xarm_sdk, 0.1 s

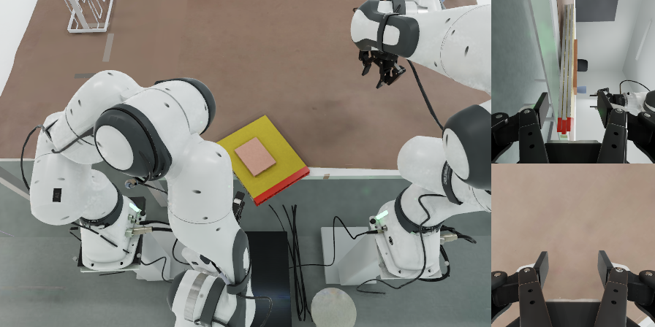R 356 -321 99, 0 0 -100, -80 -60 0, 55. L 9 47 21, 95 -31 -3, 3 -3 100, 60. Camera -319 8 926, 43 3 -90, 3 -100 -2
right.set_servo_cartesian([355.6, -320.8, 99.4, 179.8, 0.2, -53.0])
right.set_gripper_position(529)
left.set_servo_cartesian([9.4, 46.5, 21.1, 92.0, -1.0, 72.1])
left.set_gripper_position(578)

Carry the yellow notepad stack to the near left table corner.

right.set_servo_cartesian([355.6, -321.1, 99.4, 179.8, 0.1, -53.0])
right.set_gripper_position(532)
left.set_servo_cartesian([17.3, 37.0, 10.9, 90.2, 0.0, 70.6])
left.set_gripper_position(574)
